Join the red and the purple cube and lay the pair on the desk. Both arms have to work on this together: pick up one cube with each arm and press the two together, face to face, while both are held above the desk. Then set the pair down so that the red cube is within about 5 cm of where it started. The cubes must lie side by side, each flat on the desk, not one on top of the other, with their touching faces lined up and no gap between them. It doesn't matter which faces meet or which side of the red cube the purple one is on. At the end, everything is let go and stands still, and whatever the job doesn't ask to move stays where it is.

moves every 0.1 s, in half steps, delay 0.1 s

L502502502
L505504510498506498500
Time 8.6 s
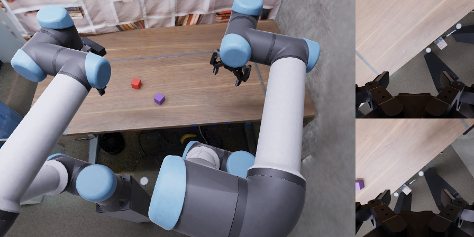C560 R542660383498600498580500440085 L418659374498600499582502443085

L510510523498512496500
L517516536497520494500
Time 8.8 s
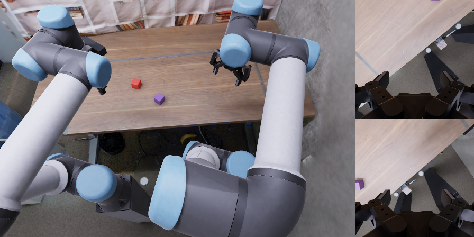C560 R542660383498600498580500440085 L418660375498600499581501441085

L520522546495526492500
L525528556495532490500
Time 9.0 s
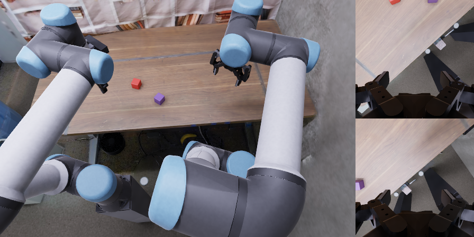C560 R542660383498600498580500440085 L420661378500600498577499436085

L527536564495536488500
L528544573495540486500
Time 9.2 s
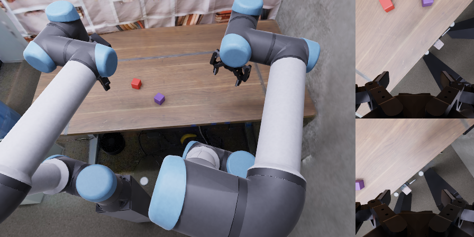C560 R542660383498600498580500440085 L423664384504600496570495428085

L526550578495542484500
L525558582498544482500
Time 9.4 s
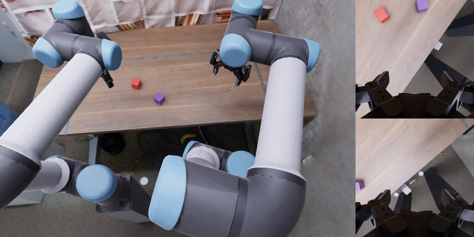C560 R542660383498600498580500440085 L425668391508600494559491420085

L525566584500546480500
L523574586502548480500
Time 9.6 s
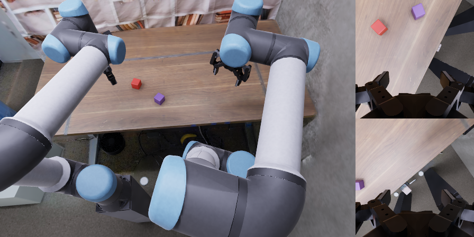C560 R542660383498600498580500440085 L428673398513599492547487412085

L519580586504548478500
L515584584504548478500
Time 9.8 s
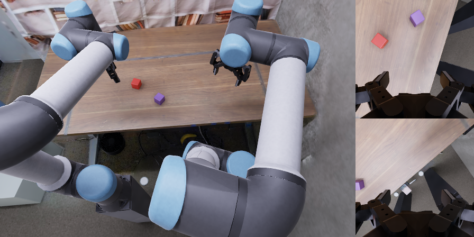C560 R542660383498600498580500440085 L430679406518598491532486406085

L513588579506546478500
L510590573508544479500
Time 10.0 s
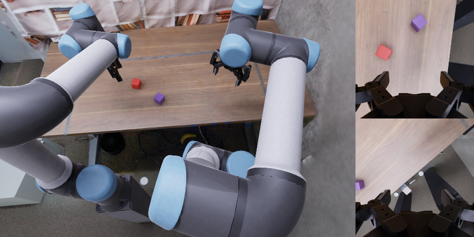C560 R542660383498600498580500440085 L431687414523597489516486402085

L506592567510542479500
L503588560510538481500
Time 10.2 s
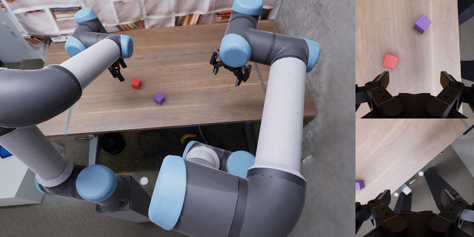C560 R542660383498600498580500440085 L432695421528595489501488401085

L500584552509534483500
L498576544509530483500
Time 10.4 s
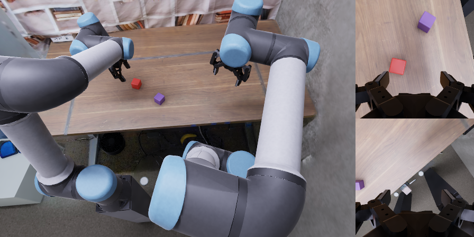C560 R542660383498600498580500440085 L433703426532594488488492401085

L497568536507528485500
L498558528507522489500
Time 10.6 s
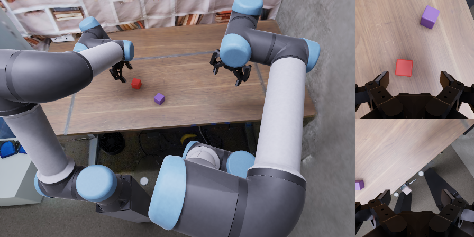C560 R542660383498600498580500440085 L433708430535593488480495402085

L498544518505516492500
L497528510502508494500
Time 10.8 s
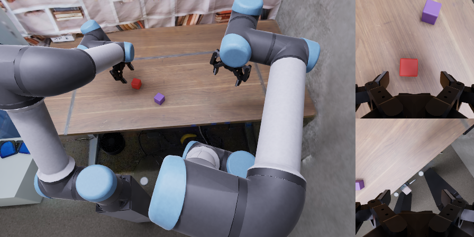C560 R542660383498600498580500440085 L433714433539591487471499404085

L498514504
L498506500
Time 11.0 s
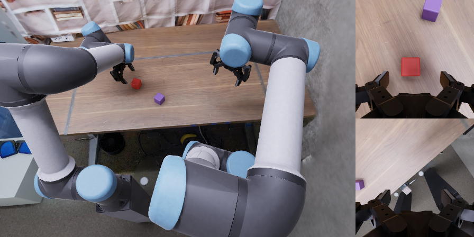C560 R542660383498600498580500440085 L433716434540591487469500405085

hold
hold
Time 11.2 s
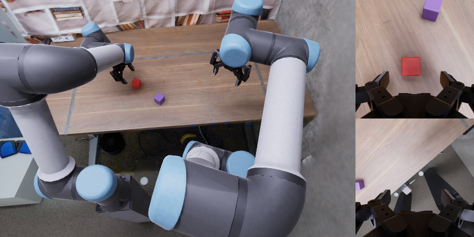C560 R542660383498600498580500440085 L433717434540591487469500405085

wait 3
R493504507
R477516530498498506500
R451534562493498511500
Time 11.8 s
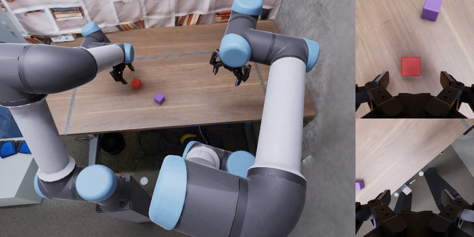C560 R542661384498600498580500441085 L433717434540591487469500405085

R420556590489498517500
R389580605484498519500
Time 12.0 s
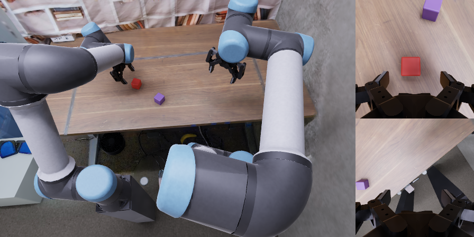C560 R537664390494600495581502441085 L433717434540591487469500405085

R361604607482496519500
R335626597478496518500
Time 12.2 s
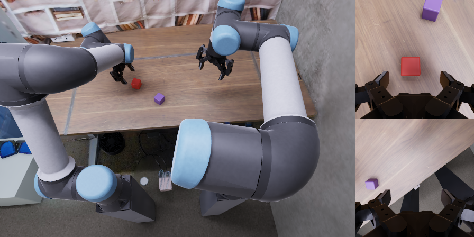C560 R526672400488599490581504442085 L433717434540591487469500405085

R317644575477496516500
R313654551475498514500
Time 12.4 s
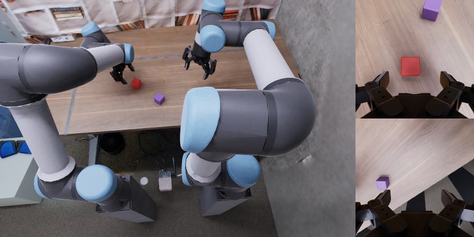C560 R511684409482597483582505442085 L433717434540591487469500405085

R321652525475498510500
R343638505477498508500
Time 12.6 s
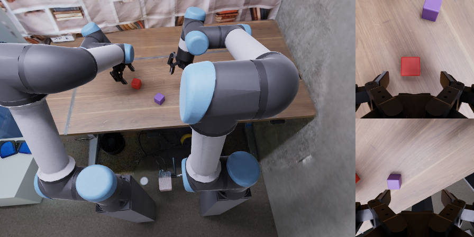C560 R494698413478595475582504443085 L433717434540591487469500405085

R376612492482498504500
R423574490488500503500
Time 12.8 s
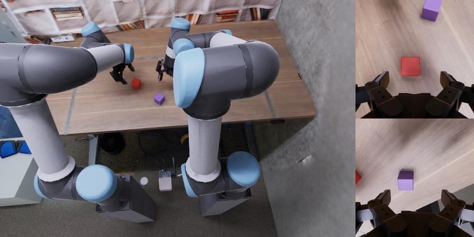C560 R480710413477592469582502443085 L433717434540591487469500405085

R466534493494500499500
R490510497
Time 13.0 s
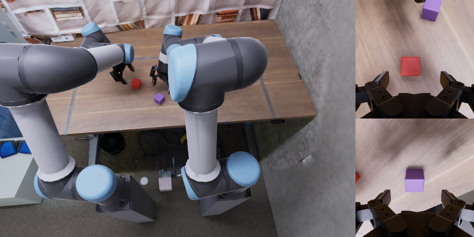C560 R474716412476591465582500443085 L433717434540591487469500405085

R498500500
hold
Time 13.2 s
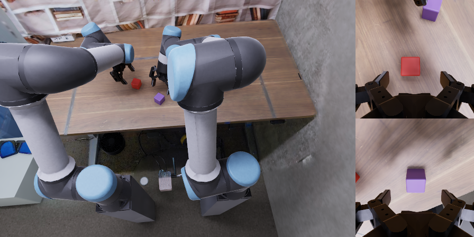C560 R473717412476591465582500443085 L433717434540591487469500405085

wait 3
R498512498 L504510502
R498522498 L506520504
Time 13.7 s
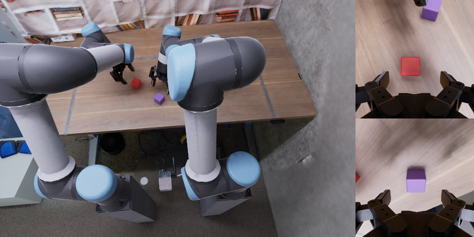C560 R473717412476591465582500443085 L433717434540591487469500405085

R498530496 L509528507
R497530494500502500500 L511528507
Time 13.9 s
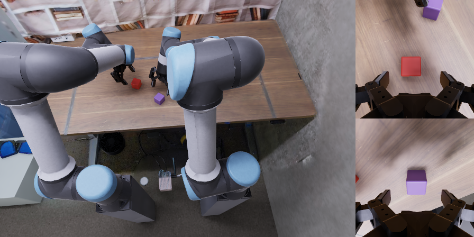C560 R473719412476591465582500443085 L433719434540591487469500405085

R497530490 L514528505
R495530490 L514526501
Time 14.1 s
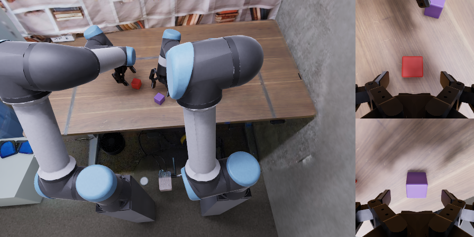C560 R472721412476591466582500443085 L434722435540591487469500405085

R495530490 L514526499
R495530490 L514526499
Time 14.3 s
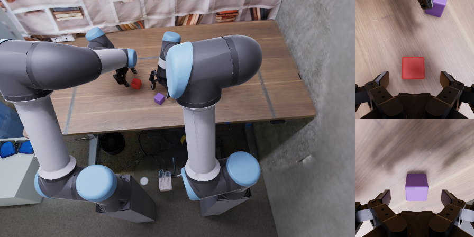C560 R472724411476591466582500442085 L435724435540591487469500405085

R495530488498500500492 L514528501502498500492
R495530486498500500492 L514528499502498500492
